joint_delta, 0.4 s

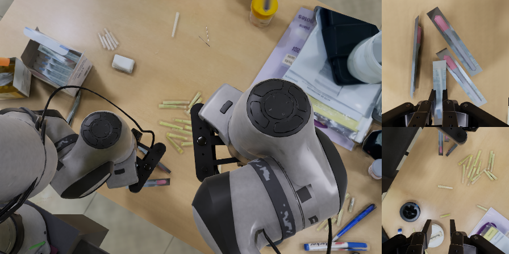R joints -90 28 127 -135 -24 115 -73, 385 -68 292, 0 0 -100, 83 55 0, 30. L joints -37 7 9 -168 -9 174 74, 285 170 15, -2 1 -100, -100 6 2, 12. Camera 240 -39 1095, 18 10 -98, 48 -87 0

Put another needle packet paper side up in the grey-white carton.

R500500500500500500500501 L463427572491599439437488
